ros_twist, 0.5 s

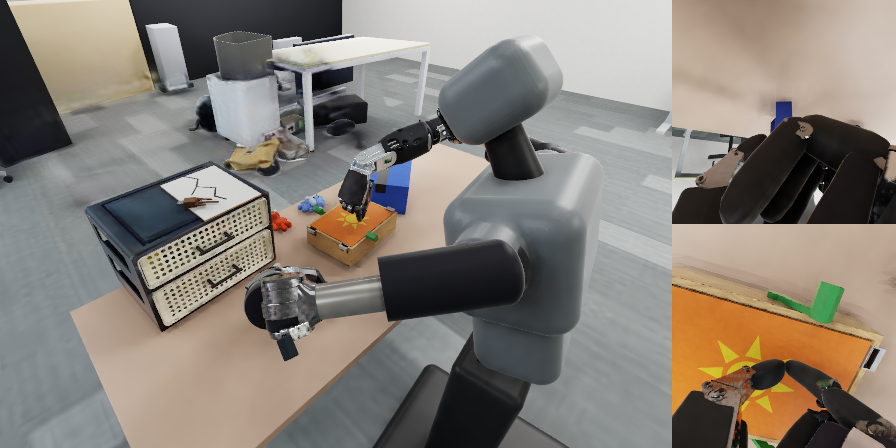R 377 -70 104, 0 0 -100, -23 97 0, 0, tips 24 39 154, 9 47 146, -2 34 79, -16 33 80, -26 24 71. L 294 169 34, -60 -32 -73, 46 -89 1, 30, tips -23 22 161, -10 61 148, 2 34 81, 17 33 81, 27 23 72. Camera -56 613 679, 49 -64 -59, -80 -61 0

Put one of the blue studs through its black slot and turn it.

right_twist: {linear: {x: 0.000, y: 0.000, z: 0.000}, angular: {x: 0.00, y: 0.00, z: 0.00}}
right_gripper: {position: 0.000}
right_thumb: {thumb_x: 0.000, thumb_y: 0.000, thumb_z: 0.000}
right_index: {index_x: 0.000, index_y: 0.000, index_z: 0.000}
right_middle: {middle_x: 0.000, middle_y: 0.000, middle_z: 0.000}
right_ring: {ring_x: 0.000, ring_y: 0.000, ring_z: 0.000}
right_little: {little_x: 0.000, little_y: 0.000, little_z: 0.000}
left_twist: {linear: {x: 0.000, y: 0.001, z: -0.017}, angular: {x: 0.00, y: 0.00, z: 0.00}}
left_gripper: {position: 0.038}
left_thumb: {thumb_x: 0.000, thumb_y: 0.000, thumb_z: 0.000}
left_index: {index_x: 0.000, index_y: 0.000, index_z: 0.000}
left_middle: {middle_x: 0.000, middle_y: 0.000, middle_z: 0.000}
left_ring: {ring_x: 0.000, ring_y: 0.000, ring_z: 0.000}
left_little: {little_x: 0.000, little_y: 0.000, little_z: 0.000}
